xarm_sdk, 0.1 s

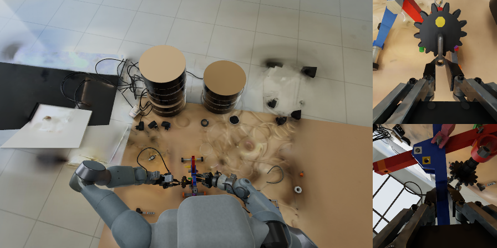R 281 1 222, 31 86 -40, -80 1 -60, 18. L 261 97 122, -8 -74 -67, -100 2 10, 16. Camera 66 52 1517, 40 -2 -92, -5 -100 0
right.set_servo_cartesian([280.8, 0.5, 222.1, -123.6, 43.6, -44.3])
right.set_gripper_position(151)
left.set_servo_cartesian([260.5, 97.4, 121.5, 171.8, -47.4, -85.3])
left.set_gripper_position(134)

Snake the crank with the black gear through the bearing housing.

right.set_servo_cartesian([280.5, 0.7, 222.0, -123.6, 43.5, -44.3])
right.set_gripper_position(0)
left.set_servo_cartesian([259.4, 96.5, 114.8, 171.2, -50.6, -84.4])
left.set_gripper_position(0)
